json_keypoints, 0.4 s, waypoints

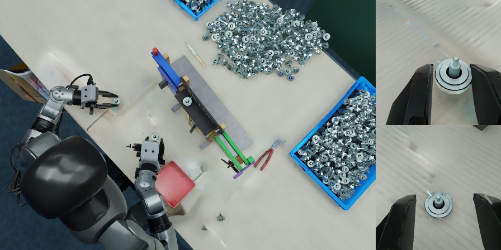R 199 19 42, 63 54 -55, 62 -78 -5, 38. L 193 210 28, 66 -63 -41, -69 -72 -1, 24. Camera 201 -133 1013, 11 12 -99, 72 -69 0
{"right": {"points": [122.9, -45.8, 108.0, 180.9, 41.8, 43.3, 216.8, -3.0, 40.3]}, "left": {"points": [113.8, 285.5, 76.7, 178.1, 194.2, 27.5, 208.5, 226.0, 27.8]}}

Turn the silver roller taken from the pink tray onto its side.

{"right": {"points": [105.5, -25.3, 105.1, 178.2, 46.7, 35.9, 205.9, -4.4, 36.2]}, "left": {"points": [113.9, 285.5, 76.7, 186.4, 202.9, 27.6, 200.2, 217.3, 27.7]}}
